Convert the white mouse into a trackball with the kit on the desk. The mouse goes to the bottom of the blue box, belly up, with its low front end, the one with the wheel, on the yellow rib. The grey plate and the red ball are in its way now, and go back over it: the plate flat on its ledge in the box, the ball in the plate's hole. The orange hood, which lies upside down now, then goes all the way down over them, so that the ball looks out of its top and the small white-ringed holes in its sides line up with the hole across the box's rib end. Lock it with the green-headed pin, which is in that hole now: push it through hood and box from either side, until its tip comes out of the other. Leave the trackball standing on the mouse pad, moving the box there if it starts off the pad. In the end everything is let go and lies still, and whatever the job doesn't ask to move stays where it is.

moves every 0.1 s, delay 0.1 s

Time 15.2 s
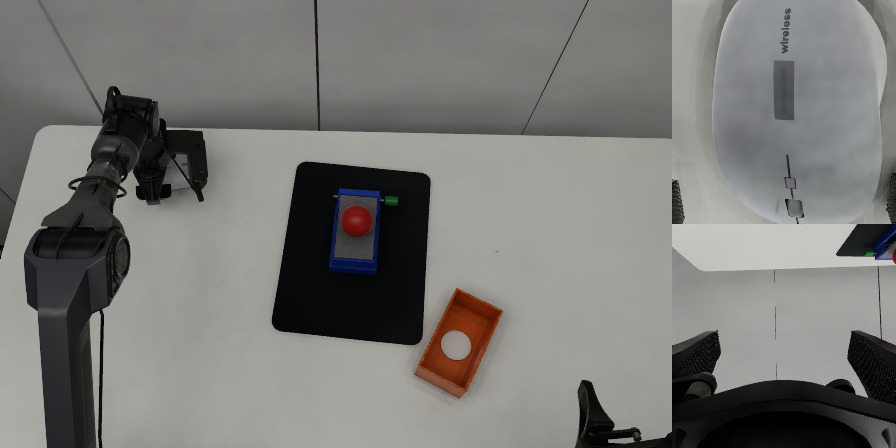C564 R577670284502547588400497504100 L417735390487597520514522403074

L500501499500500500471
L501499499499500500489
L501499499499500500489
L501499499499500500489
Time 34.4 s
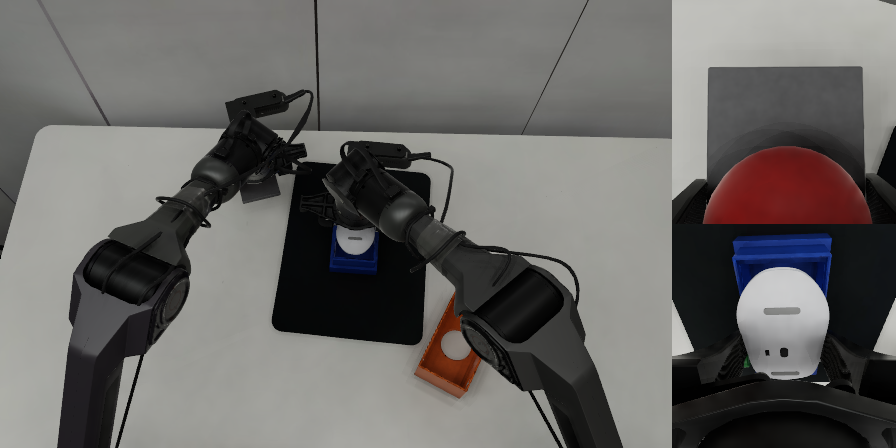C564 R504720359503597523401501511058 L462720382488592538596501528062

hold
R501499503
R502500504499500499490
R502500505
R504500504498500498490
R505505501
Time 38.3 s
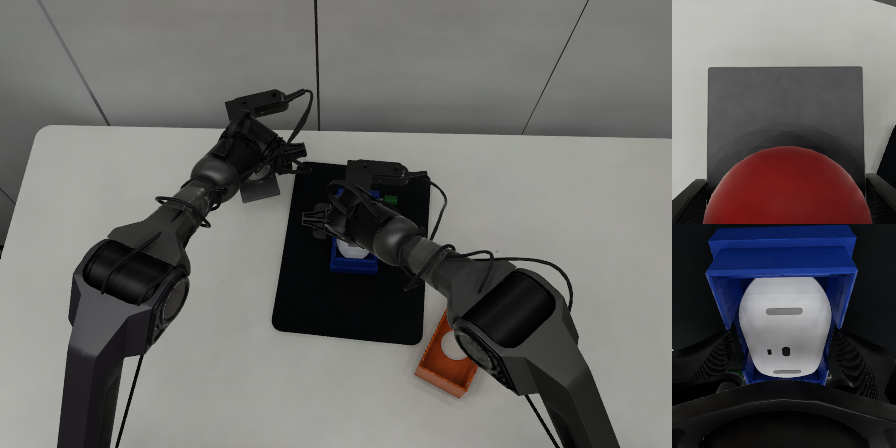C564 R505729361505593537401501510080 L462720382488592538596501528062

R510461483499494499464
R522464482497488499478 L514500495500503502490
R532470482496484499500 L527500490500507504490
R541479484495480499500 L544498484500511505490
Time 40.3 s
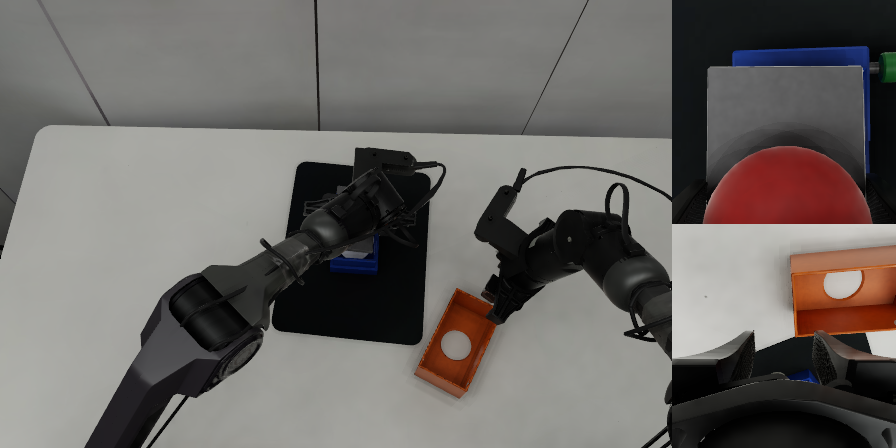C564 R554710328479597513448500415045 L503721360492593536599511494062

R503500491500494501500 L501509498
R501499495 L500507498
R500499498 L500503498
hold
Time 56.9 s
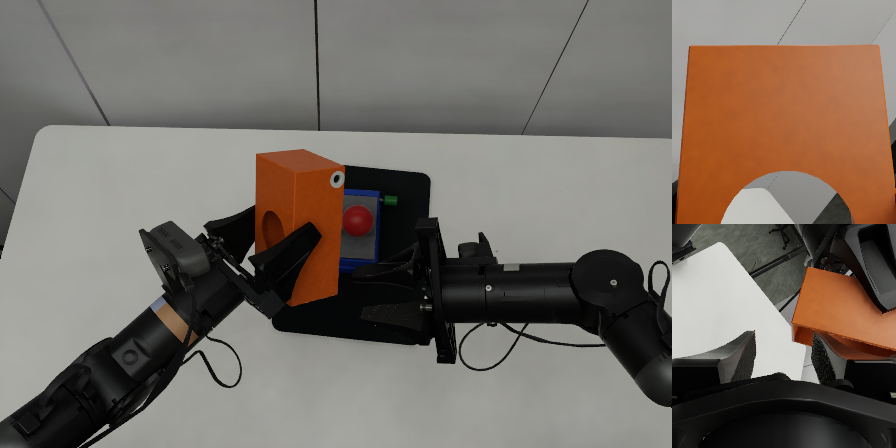C564 R504658310408536512480426565043 L486643325569502572561445443077

R525560565482516486500 L509543552479491523490
R525559566483516487500 L509544551480491523490
R525560566484516488500 L510546549481491524490
R525560565485516488500 L511546547481490524490
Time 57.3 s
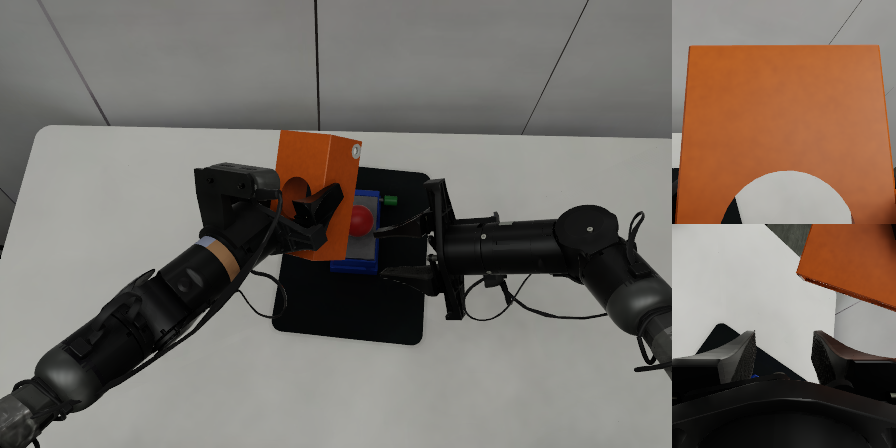C564 R512676330416551518482443580043 L490658342556537574580453463077

R526561564485516489500 L512548546481490525490
R526562563486516489500 L513549543482490525490
R527563560486516490500 L513550539483490525490
R527564559487516490500 L512551536484489525490
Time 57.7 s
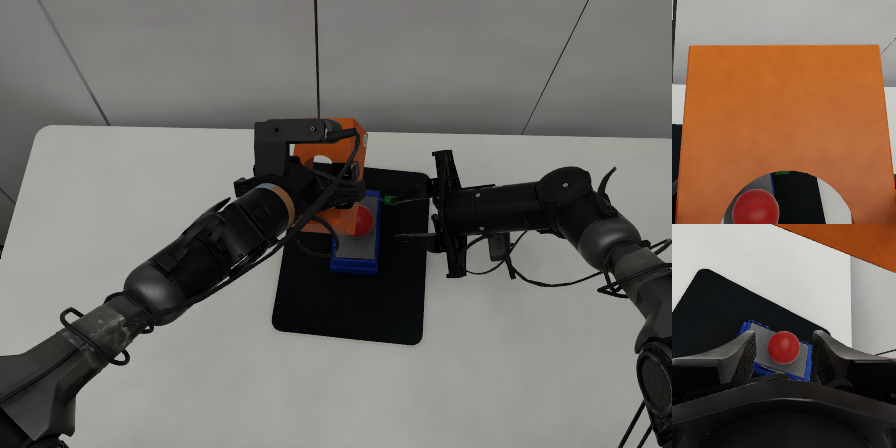C564 R519695350426563522491458590043 L494675357533565569594472482077

R527561553488515492500 L509546531486489522490
R527557549489515493500 L507542526488489520490
R523546538491512494500 L504532518491491516490
R520537530493510495500 L503523512494493512490
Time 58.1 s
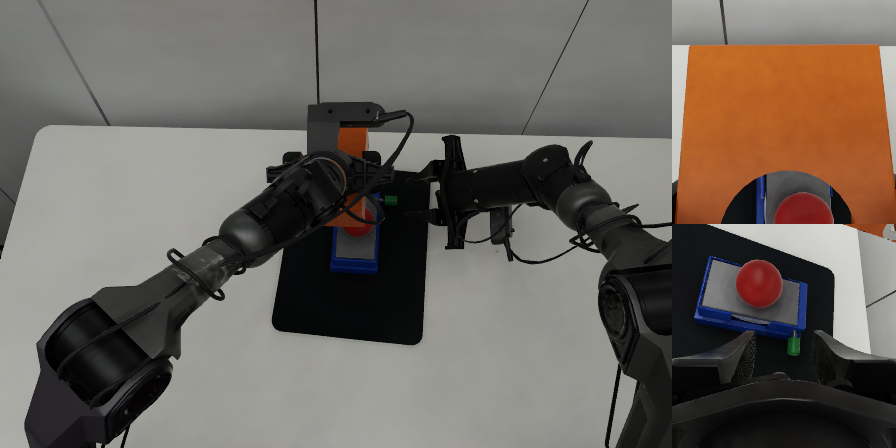C564 R526713366434571524502469595043 L497691366508580560600493496077

R515525518495507497500 L501512506497496508490
R511517511497505498500 L501504503499497505490
R509511505498503499500 L500499501500499503490
R507508503 L500497500
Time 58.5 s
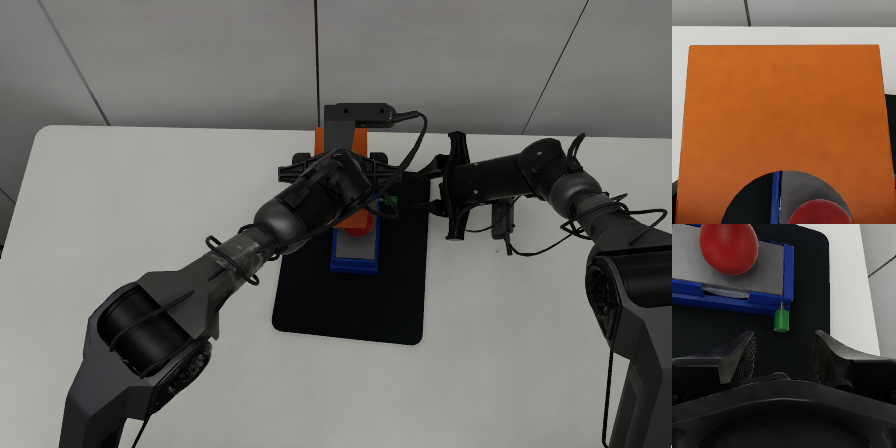C564 R529718370437573525506472596043 L498695368501582557600499500077

R506507502 L500496500
R506507501 L500496500
R506507501 L500496500
R506507501 L500497500
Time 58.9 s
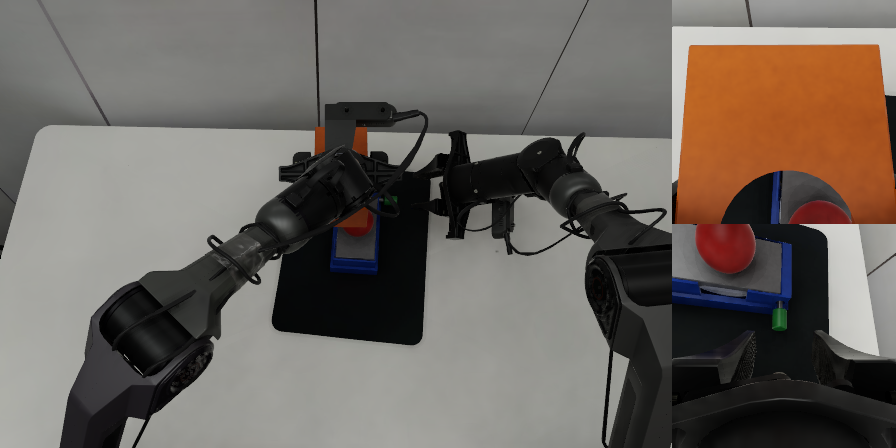C564 R529718371437573525506472596043 L498695368501582557600499500077

R505506501 L500498500
R503503500 L501498500
R502501500
hold
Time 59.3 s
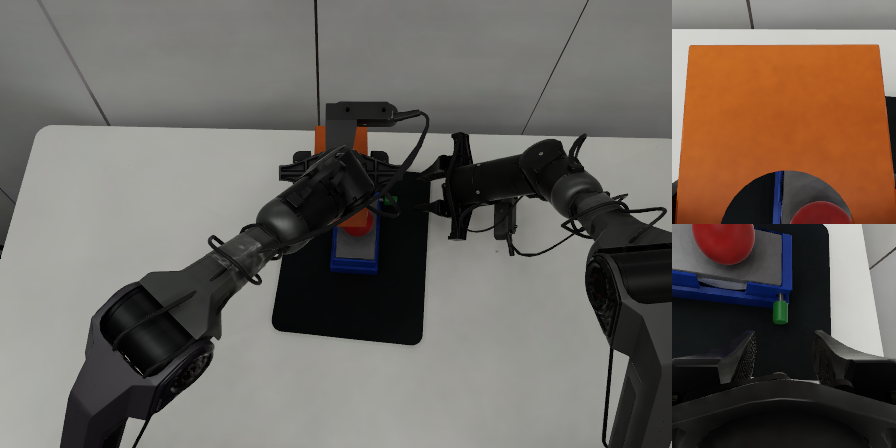C564 R530719371438574525507473596043 L498694368500582558600500500077

hold
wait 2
R493507501
R486513503
R479520506
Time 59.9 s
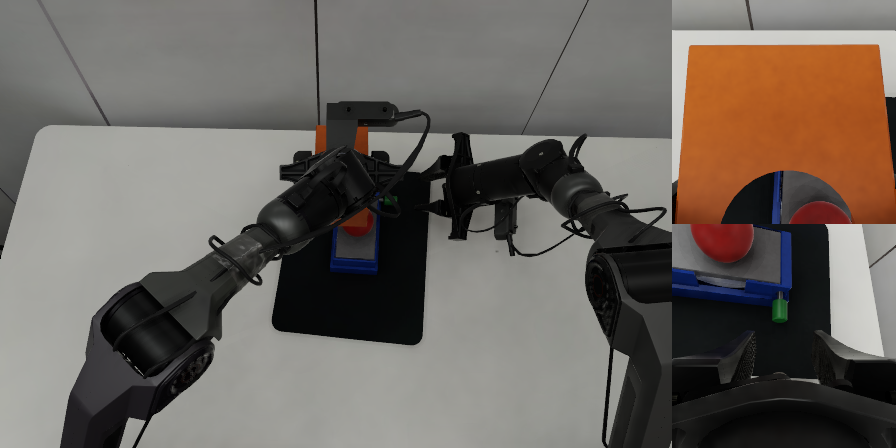C564 R531721371438575525508473596043 L498694368500582558600500500077

R473523508
R472521508
R474519508
R479513507
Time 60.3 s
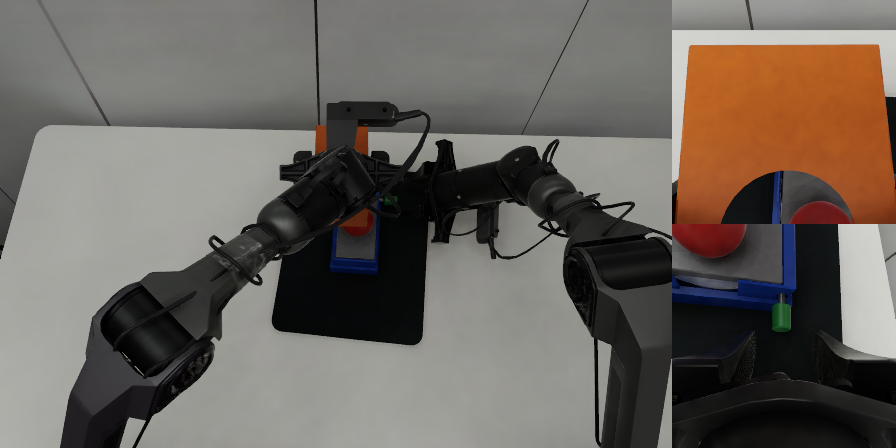C564 R524730374439575525508474596043 L498694368500582558600500500077

R483509505
R487504504
R490501503
R492499502
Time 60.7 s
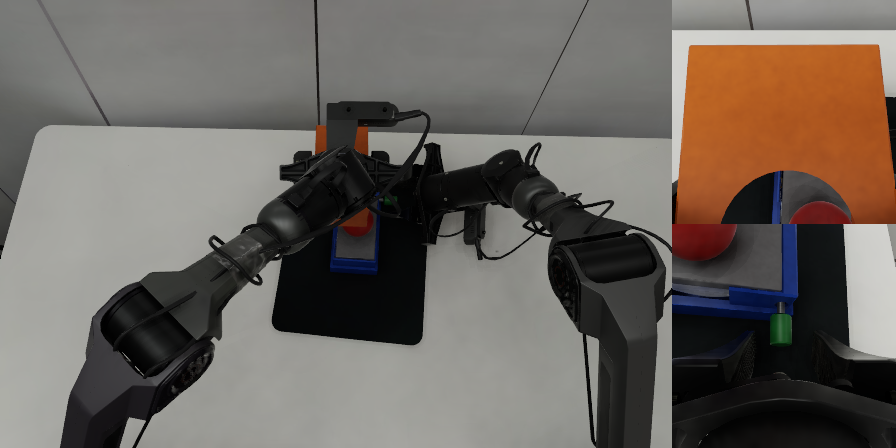C564 R521733375439575525508474596043 L498694368500582558600500500077

R493498501
R493498500
R493498500
R494498500
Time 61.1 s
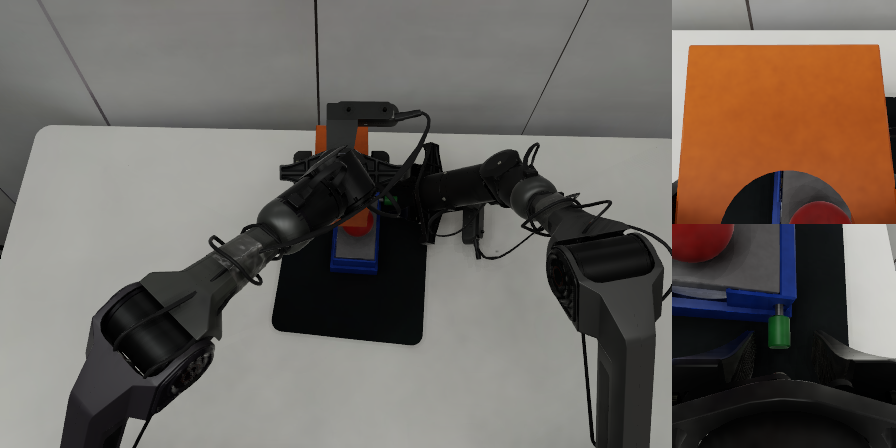C564 R520733375439575525508474596043 L498694368500582558600500500077

R496499500
hold
hold
hold
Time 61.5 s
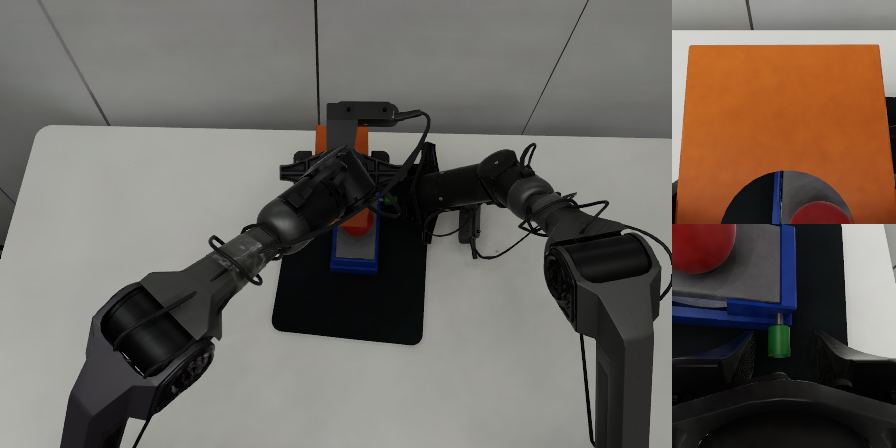C564 R519732375438574525507473596043 L498694368500582558600500500077

hold
R500500500500500500463
R500500500500500500463
R500500500500500500477
R501500500500500500492
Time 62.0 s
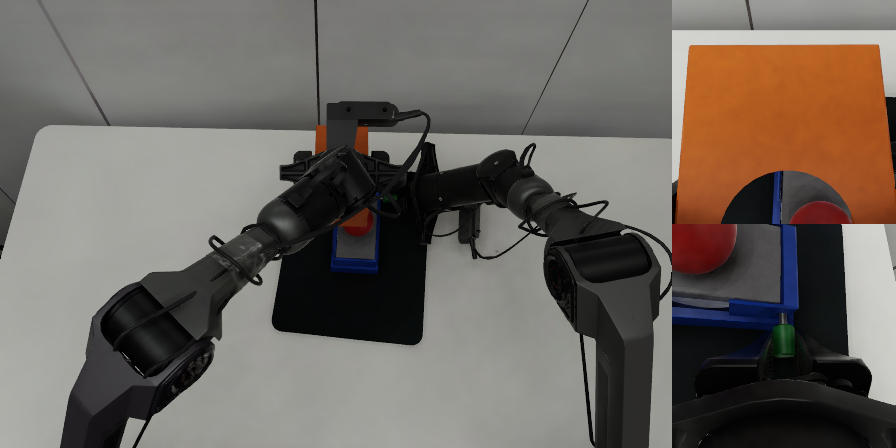C564 R519732375438574525507473596015 L498694368500582558600500500077

R501500500500500500492
R501500500500500500492
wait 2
R505500500 L507510495500502499490
R510500500 L515521491501504499490
R517500498 L520532488501505497490
R526500498 L522538487501505496490
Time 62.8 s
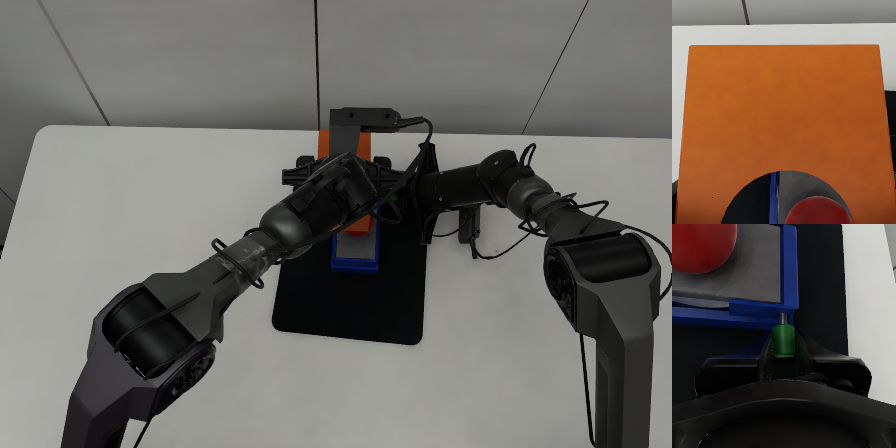C564 R520733375438574525507473596015 L500699366501581558600500497077

R535500497 L515537491502504493490
R540500497 L507533494504502491490
R541500497 L501526496505501490490
R541499496 L498518497505501489490
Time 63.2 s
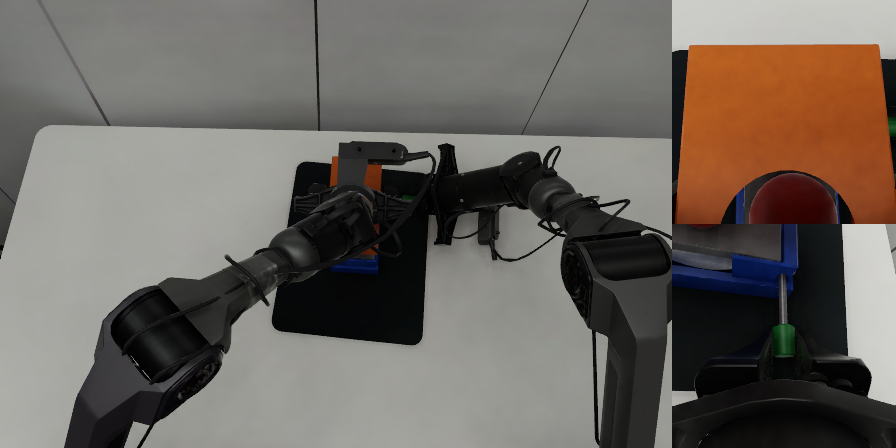C564 R530733375437574525507473596015 L503711362508580560600495494077

R536499496 L498507499505501489490
R532498496 L499501500504501490490
R523497497 L498497501503500493490
R516497497 L499496500502500495490
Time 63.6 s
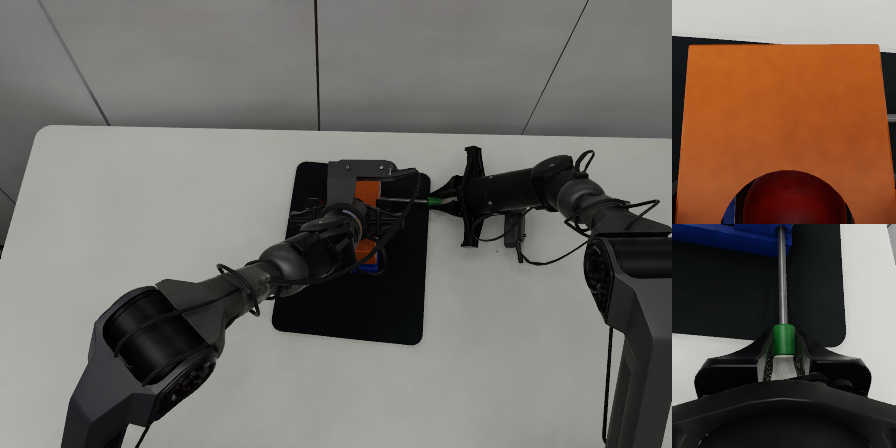C564 R540734374438574526508473596015 L503715362515576563599487492077

R509496496 L499496500501500497490
R504496495 L499496500
R502496495 L499497499
R502495495 L498497499
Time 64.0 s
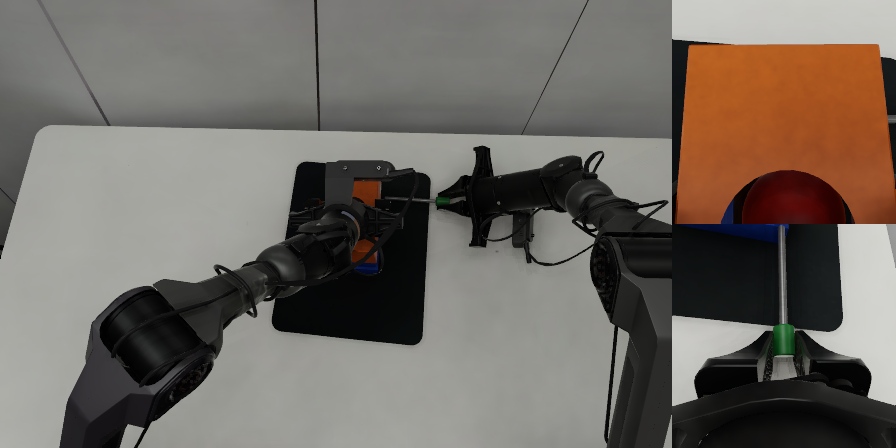C564 R541734374438574526509473596015 L503714362516576563599486491077

R502495496 L498498500
R502495495 L499498500
R502496496
R502498498
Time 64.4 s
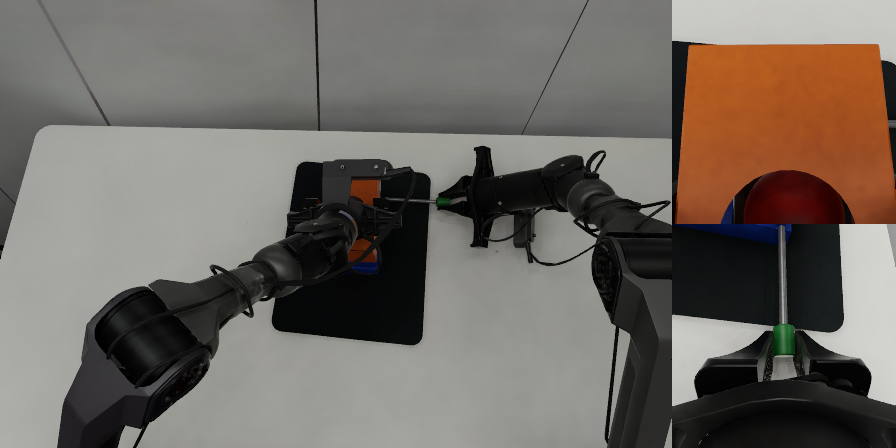C564 R542733373438574525507473596015 L502714362517575564598484492077

hold
hold
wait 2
L500504500
L501508499500499500490
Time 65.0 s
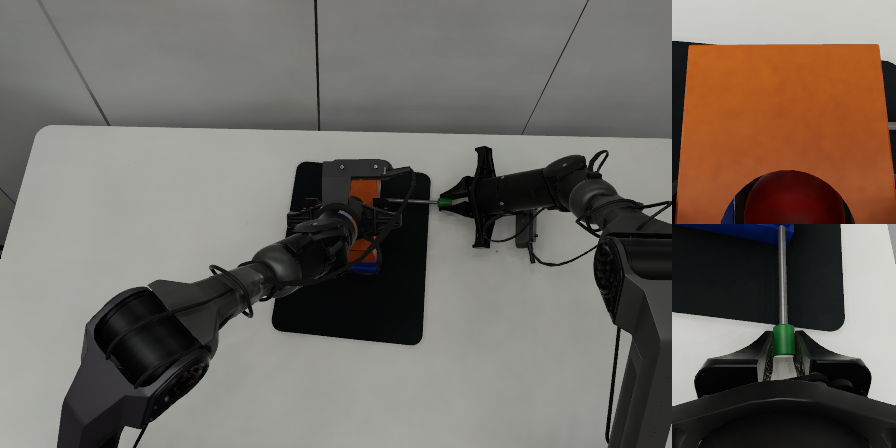C564 R542733373438574525507473596015 L502714362517575564598484492077

L501510499
L501513499
L501513499
L501512498
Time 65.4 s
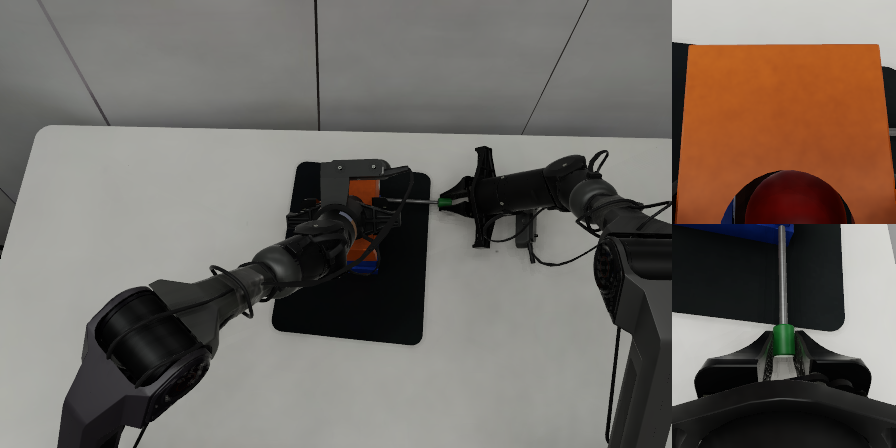C564 R542733373438574525507473596015 L502714362517574565598483493077

L501510498
L501509498
L502508499
L504508500
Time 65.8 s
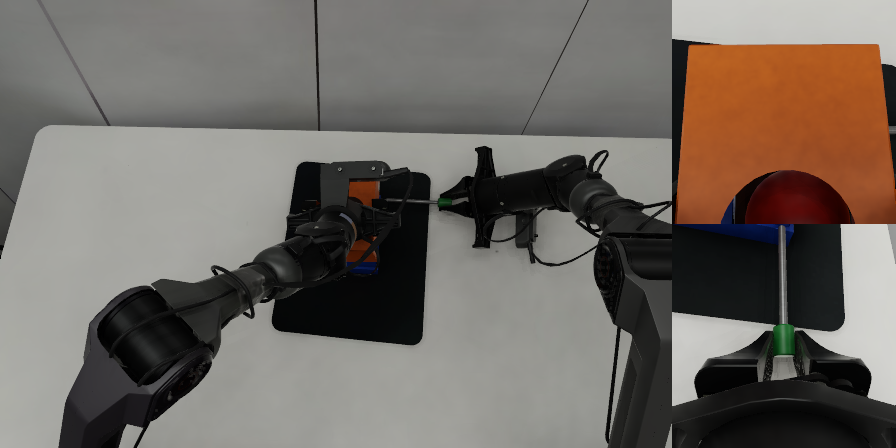C564 R542733373438574525507473596015 L502715362517574565598483493077

L505506501
L506502503
L507501504498499504490
L507504504495499508490
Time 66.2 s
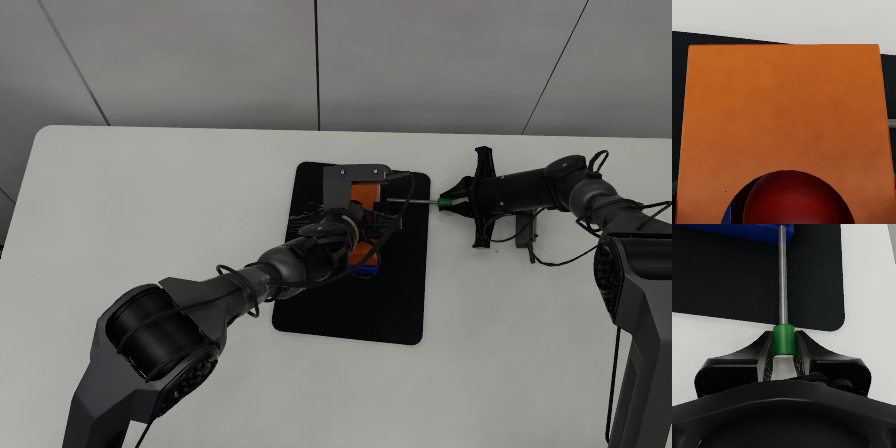C564 R542733373438574525507473596015 L503717363517575564598485492077

L506506503494499511490
L505507502493499513490
L502507501495499509490
L500507500497499505490
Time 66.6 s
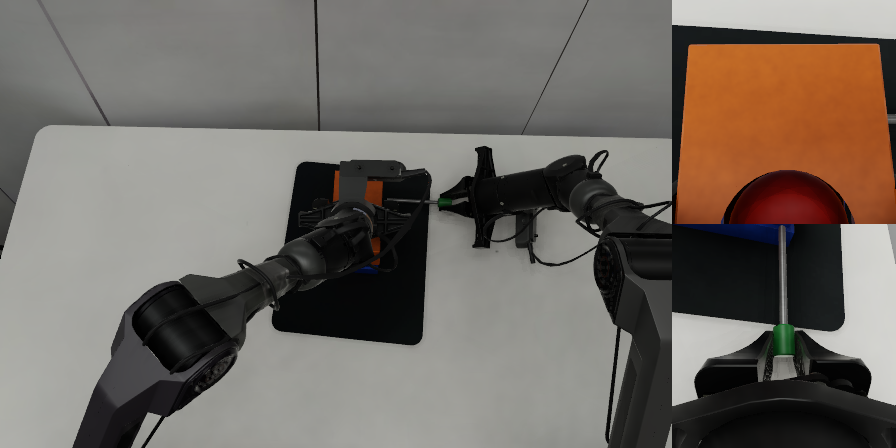C564 R542733373438574525507473596015 L505720363506581559600497494077

L499507500
L500507500
L500507500
L500507500
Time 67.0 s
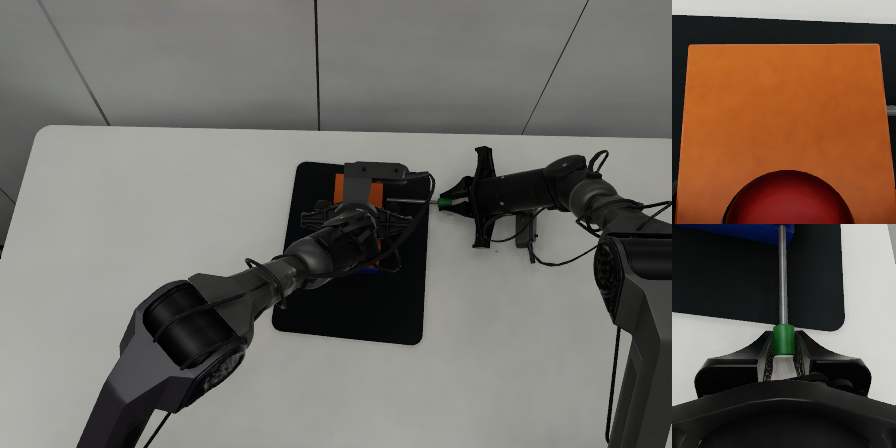C564 R542733373438574525507473596015 L504722363505581558600498494077

L500505500500500500514
L500504500500500500507
L500503500
L500503499
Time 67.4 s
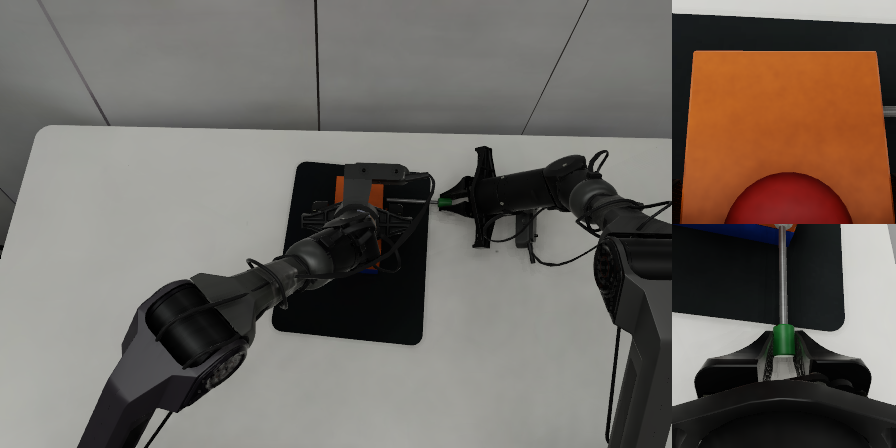C564 R542733373438574525507473596015 L505723364505581558600498494084

L499503499
L499503499
L499503499
L499503499500500501478
L499503499500500501478
